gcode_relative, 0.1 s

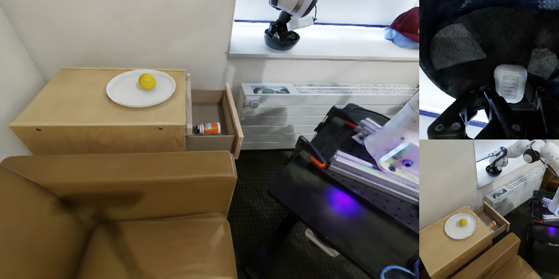R 688 -454 283, 44 -25 -86, 35 93 -9, 41. Camera 107 619 654, 47 -51 -72, -69 -72 6

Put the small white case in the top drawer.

G91 G1 X-3.2 Y1.4 Z14.4 A0.0 B0.0 C0.0 S1.1
